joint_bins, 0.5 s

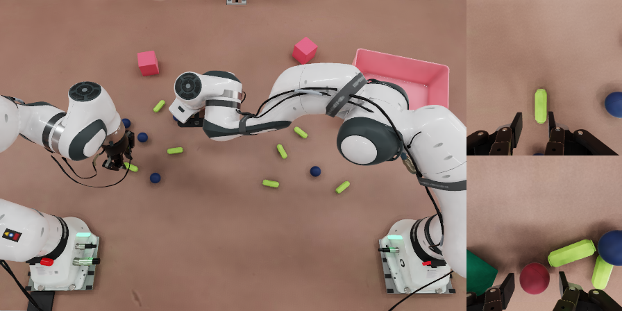R joints 44 64 22 -64 -52 130 -96, 482 132 21, 39 2 -92, -4 100 1, 58. L joints -18 -8 -18 -168 -11 153 -93, 245 361 61, -12 4 -99, 92 -38 -12, 35. Camera -107 9 1032, 36 1 -93, 1 -100 0

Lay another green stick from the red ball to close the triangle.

129 105 129 111 138 127 159 167 131 146 127 129 136 145 122 99
